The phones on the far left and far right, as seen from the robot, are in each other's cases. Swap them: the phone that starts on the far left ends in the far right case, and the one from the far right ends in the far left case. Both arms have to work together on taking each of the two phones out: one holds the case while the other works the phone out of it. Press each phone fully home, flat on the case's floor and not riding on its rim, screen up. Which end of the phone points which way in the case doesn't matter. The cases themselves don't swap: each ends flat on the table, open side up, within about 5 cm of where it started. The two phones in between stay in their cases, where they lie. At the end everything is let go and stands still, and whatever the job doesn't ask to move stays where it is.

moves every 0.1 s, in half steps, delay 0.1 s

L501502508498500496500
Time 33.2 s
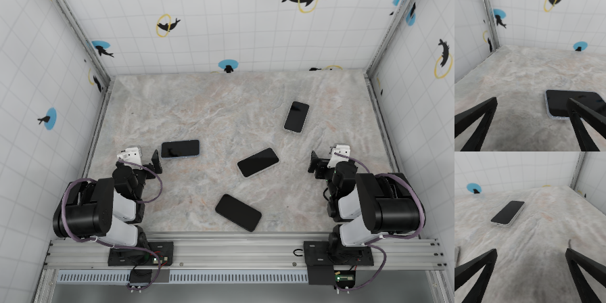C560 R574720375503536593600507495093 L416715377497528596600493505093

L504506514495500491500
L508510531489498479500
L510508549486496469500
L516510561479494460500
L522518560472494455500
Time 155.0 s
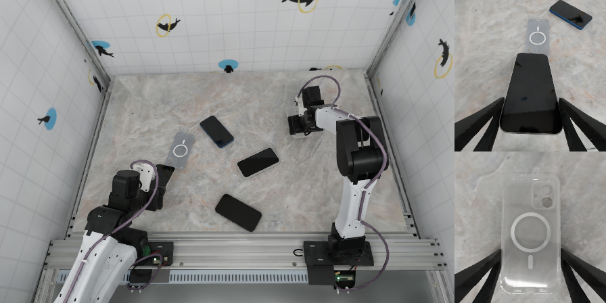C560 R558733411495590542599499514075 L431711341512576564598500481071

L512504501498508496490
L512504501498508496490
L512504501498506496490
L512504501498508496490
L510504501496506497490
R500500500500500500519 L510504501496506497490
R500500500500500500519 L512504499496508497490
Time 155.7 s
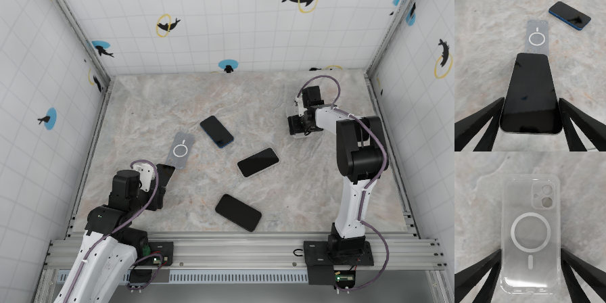C560 R558733411495590542599499514075 L431711341513576564598500481071

R500500500500502500518 L512502501498508496490
L512502501498508496490
L510502501498506498490
L510502501498506498490
R498486502504500501500 L511500511500506496490
R499472506506500503500 L513498523500504496490
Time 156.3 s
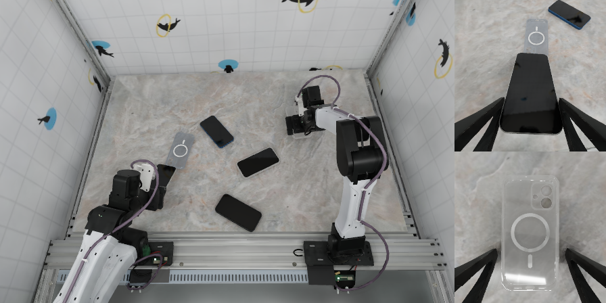C560 R558733411496590543599498514093 L432711341513576563598499480071

R497442510515500504500 L520496546503504496490
R494412517523500505500 L528492563505506493490
R494400519525500505500 L526486565509504491490
R477388525533496506500 L530482579515504490490
R459392527537492505500 L533476591519504488490
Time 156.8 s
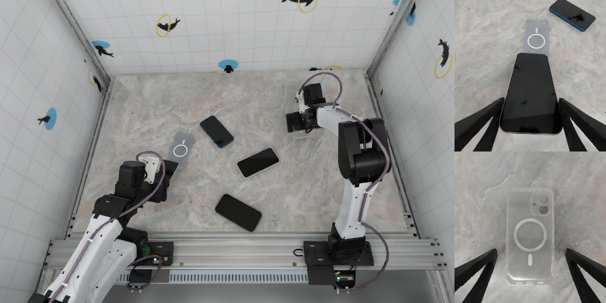C560 R557727412495588547599498514093 L433713348513578562598499480071

R455408528535492506500 L533474585519504488490
R441424531537490507500 L530476583519504488490
R432440533537488509500 L531472585521504487490
R419448532539488509500 L533472591522504485490
R411454527538486511500 L533476589520504485490
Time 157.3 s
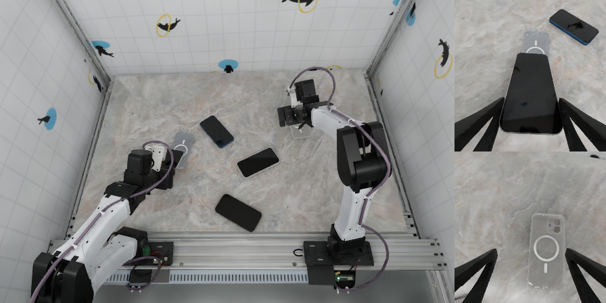C560 R546719416489581558598498522093 L437716360514575564598498481071

R410458525538488511500 L533472589522504485490
R412464525538488513500 L533470589523504487490
R438472520530494512500 L529466573523506487490
R437478516528494513500 L524466564521506489490
R433484510528492515500 L521468556519506490490
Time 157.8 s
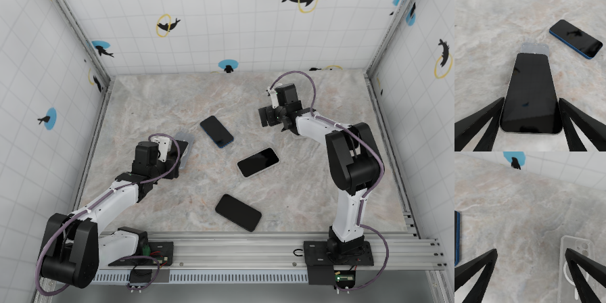C560 R529714418479570569594497533093 L440719371516572568598496481071

R418490504528490515500 L523476552515506490490
R434492502524492513500 L520478544511506491490
R434484500524492515500 L519474538511504493490
R433478498526492517500 L516470532511504493490
R423478494529490519500 L514472529509504493490
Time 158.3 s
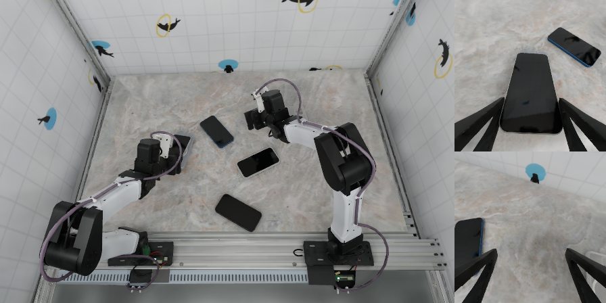C560 R515714417470561573591497540093 L441719375517569570598495481071

R433482492524490517500 L511474527507504493490
R434480488525490519500 L511476525507504495490
R436474486525492521500 L513478523507506495490
R425472479527490523500 L513478523507506495490
R437476480523492519500 L511480521505504495490
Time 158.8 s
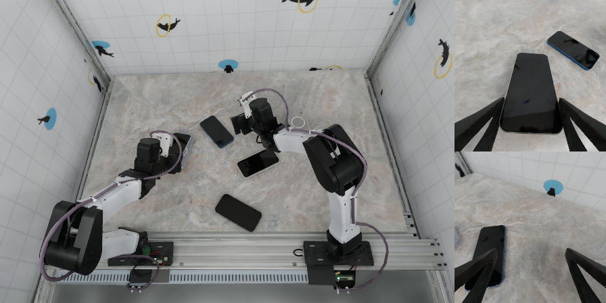C560 R500713413459550576588498548093 L441718376518568571598494481071

R438476475523490519500 L511480521505506495490
R442474473523490521500 L511480521505506495490
R438474467523490523500 L511480521505506495490
R452478474517492520500 L513480521505506495490
R463490476512494517500 L513480521505506495490
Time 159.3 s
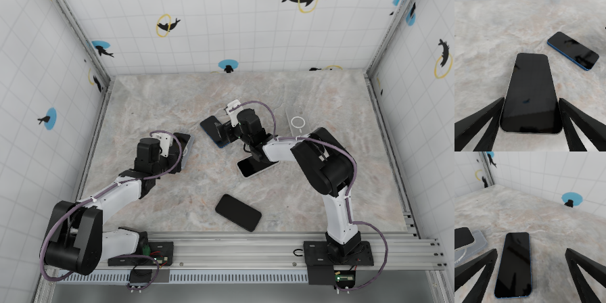C560 R486712407449540576583498556093 L441718376518568571598494481071

R475498481510496515500 L510482517505504495490
R477508479508498513500 L508486513504504498490
R488518481503498510500 L508486513504504498490
R494516487503500508500 L508486513504504498490
R503512496503502506500 L508486513504504498490
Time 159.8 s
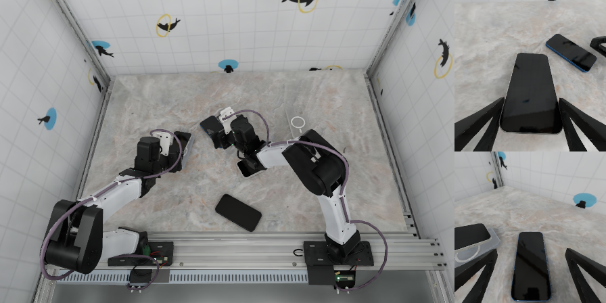C560 R480715403445538575580499560093 L442718377519567572598494480071

R506510497501502506500 L508486513504504498490
R505510495501502506500 L508486513504504498490
R505508495501502506500 L505490511
R505510495 L503494506
R505514493500502504500
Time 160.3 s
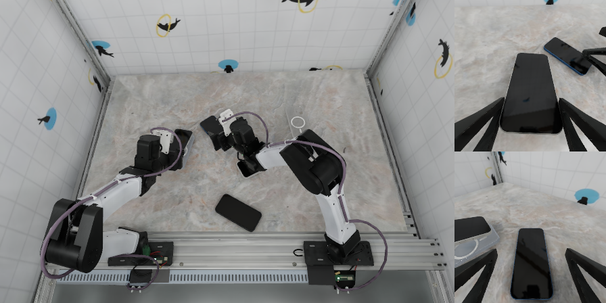C560 R480718402446539574580499559093 L443716378520566572598493479071

R505510495
R505506495
R505500495501500506500
R505498495501500506500
R503500496501500506500
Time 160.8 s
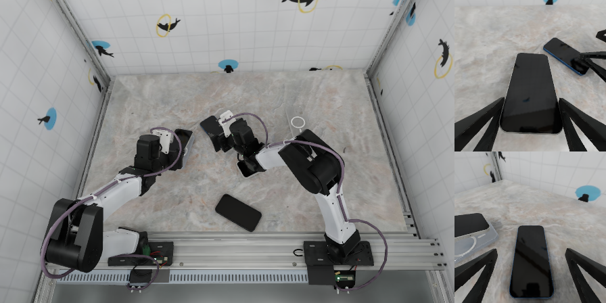C560 R480720402446541574581499559093 L443716378521566572597492479071

R505498495501500506500
R505498495501500508500
R505498495501500506500
R505498495501500506500
R503498496501500506500
R505498495501500506500
R505498495501500506500
R505498495501500508500
R505498495501500506500
R505506493 L498504500
R505510495 L496508499496500500490
R507526493498500502500 L494514497494500501490
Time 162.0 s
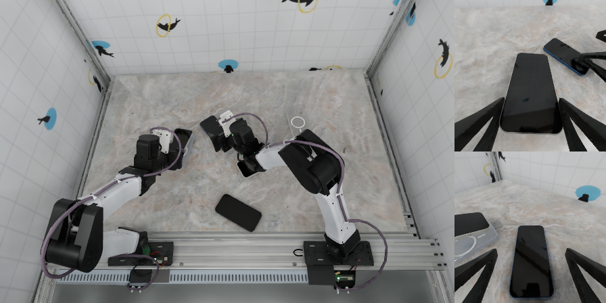C560 R480720402446541574581499559093 L443716379521566573597493479071

R507540491496500500500 L493520493490500501490
R509544491494500501500 L495520491490500501490
R509542491496500500500 L497516490490502503490
R507534491496500502500 L499516490492502503490
R505522493 L499516488492500503490
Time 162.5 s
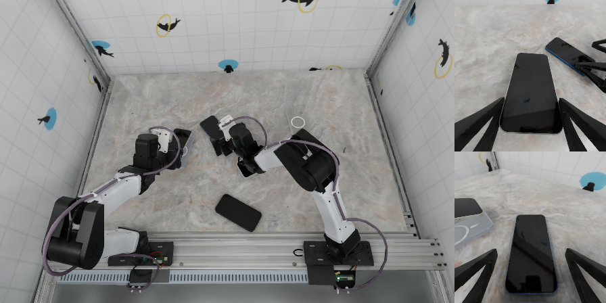C560 R481728401448546572581498559093 L442716379520566572598493479071

R505516493499500504500 L498518486490500501490
R505512493 L498518486490500501490
R505514493499500504500 L498518486490500501490
R505518493 L498518486490500501490
R505514493 L498518486490500501490
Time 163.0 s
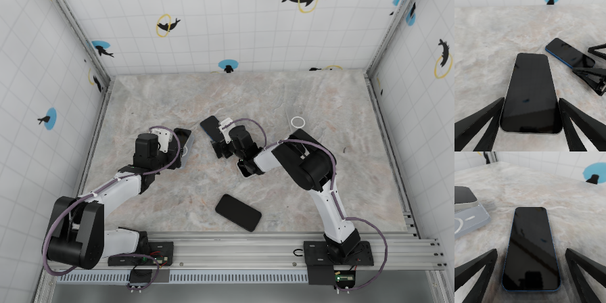C560 R482732401449548571581498559093 L442716379521566572597493479071

R505512493499498504500 L499516488492500501490
R505510493 L499514490494500501490
R503506494 L499508494
R505506493 L500506496
R505506493 L500506496
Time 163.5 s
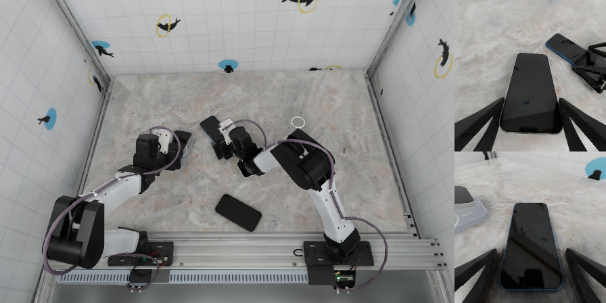C560 R482733401449549571580498559093 L442718378520568570597493479071

R505506493 L500506496
R505506493 L500506496
R505506495 L500506496
R503506496 L500504496
R501506496 L500504496
R499506494 L500504496
R501506494 L500504496
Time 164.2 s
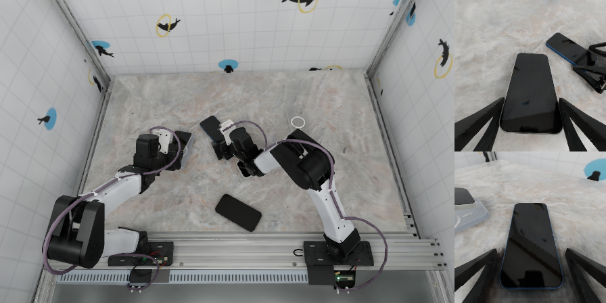C560 R482733400449548571581498559093 L442718378520569570597493479071

R499506494 L500504496
R501506494 L500504496
R500506496 L500504496
R501506496 L500504496
R499506494 L500504496
R499506494 L500502496
R499506494 L500502498
R501506496 L500502498
R500506496 L500502498
R500506496
R500504496
R500504496
R501506496 L500508496498500500508
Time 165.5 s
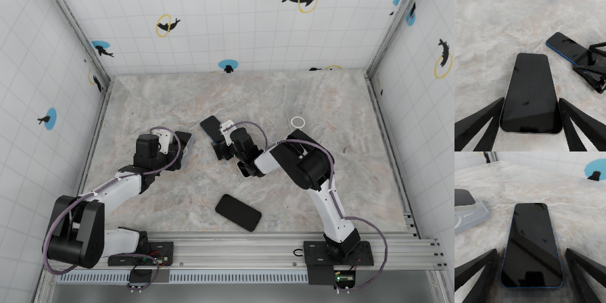C560 R482733400448547571580499559093 L442718378520569570597493479071

R500506496 L500512496496500500500
R500504496 L500522496492500501500
R500504496 L499532494490500503500
R501506496 L500534500490500503500
R500506496 L501528508494500501500
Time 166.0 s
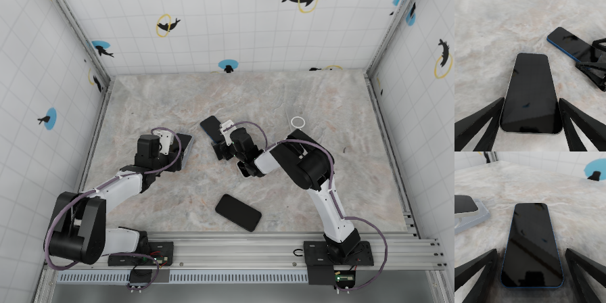C560 R482733400448547571580499559093 L441721377520571567598493479072

R499504494 L504520518
R500504496 L505512526
R501504496 L505514526
R501504496 L505514524
R500506496 L504508520
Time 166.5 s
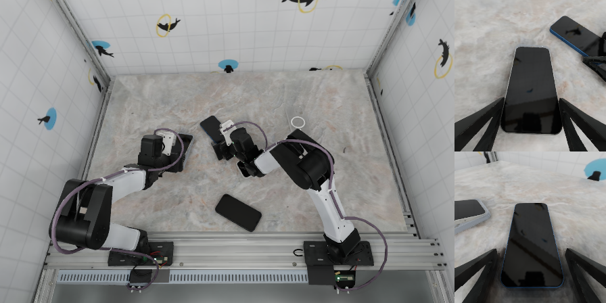C560 R482733400448547571580499559093 L442726379519574564598492479072

R500506496 L502506516
R500504496 L502508514
R500506496 L501512512
R501506496 L501512510
R501504496 L501514506500500500500
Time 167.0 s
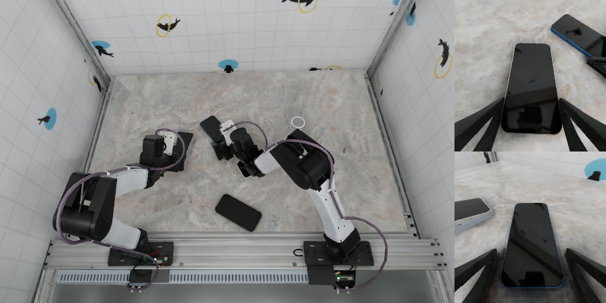C560 R482733400448547571580499559093 L442729380520573565598492479072

R500506496 L500516504
R500506496 L500516502
R500506496 L500514500
R500506496 L500512498
R500504496 L498510498
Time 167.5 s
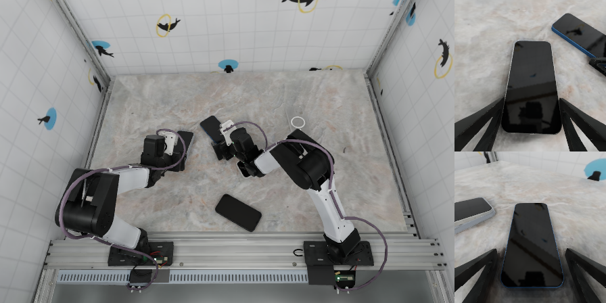C560 R482733400448547571580499559093 L442730381520573565597492479071

R500504496 L498510498
R501504496 L500510498
R501504496 L500510498
R501504496 L498510498
R502504498 L500510498
R502504498 L498510498
R502504498 L498510498
R501504496 L500510498
R501504496 L500510498
R502504498 L498510498
R502504498 L498510498
R502504498500500498460 L498510498500500502514
R502504498500500498460 L500510498500500500510
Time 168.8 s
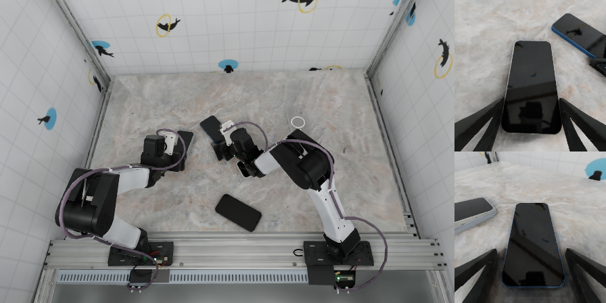C560 R482734400447547571580500560084 L442730381520573565597492479074

R502504500500500498460 L498510496498498500505
R504504500500502498460 L497514492
R504504500500502498460 L497516490
R504504500500502498460 L497516490
R504504500 L497516490
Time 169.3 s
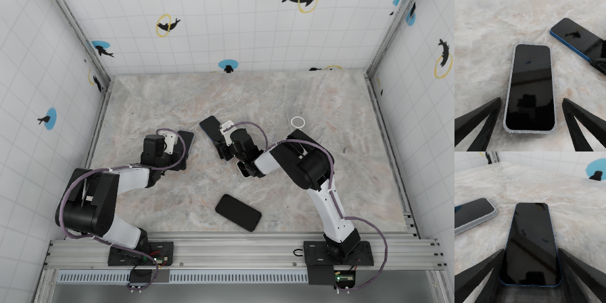C560 R482733400447547571580500560071 L443729382520572566597492479082

R502490502502502500490 L498512496496500502500
R501474506504502501490 L500504502498500502500
R499444508509502505490 L502490514504500500500
R495416511513502510490 L505476524508500499500
R496406513513502510490 L505472528508500499500
R492386515518502514490 L507462537512500499500
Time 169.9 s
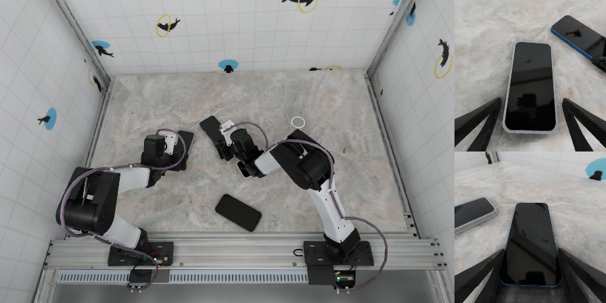C560 R482733399447547571580500560071 L443729382520572566597492479082

R488366518520502518490 L507458541514500498500
R486368518523502519490 L506466533510500499460
R486374520523502519490 L505472528508500499460
R488388520520502518490 L504486518504500500479
R490398517518502516490 L501496512
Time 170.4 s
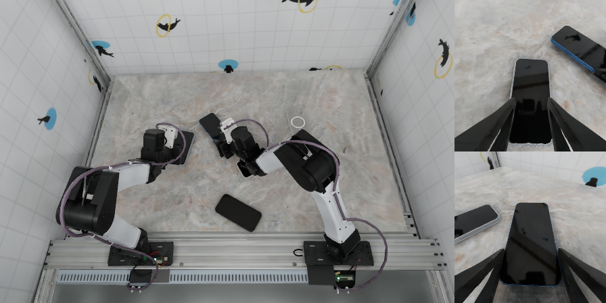C560 R482729399447546571580500560071 L444725387521569570597492479043

R488400518518502516490 L501510508498500502500
R488400516518500516490 L501516506496500502500
R488400518518502516490 L500524504492500503500
R488398516518502516490 L500526502492500503500
R488398516520500516490 L500528500492500503500
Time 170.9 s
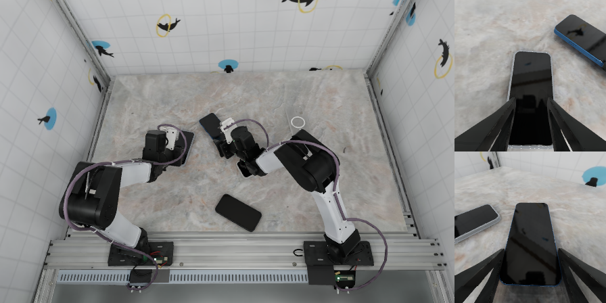C560 R482729399447546571580500560071 L443729386520572566597492479042

R488398518520502516490 L500528500492500503500
R488398518520502516490 L500526498490500503500
R486396518520500516490 L497534490488500503500
R486396518520502516490 L496534484486500504500
R486396518520502516490 L496534480484500504500
